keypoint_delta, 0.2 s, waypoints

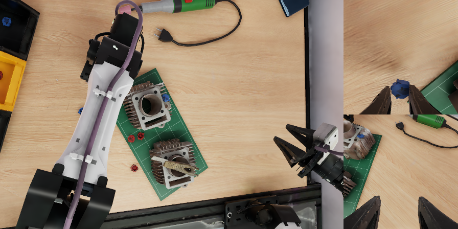R 460 494 -43, -49 64 59, 76 -1 65, 41. L 57 679 98, 0 100 1, 94 0 -35, 18. Camera 714, 33 94 1, 94 -33 0

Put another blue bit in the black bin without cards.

R500500500497500497503500503 L449435509501500515509500512
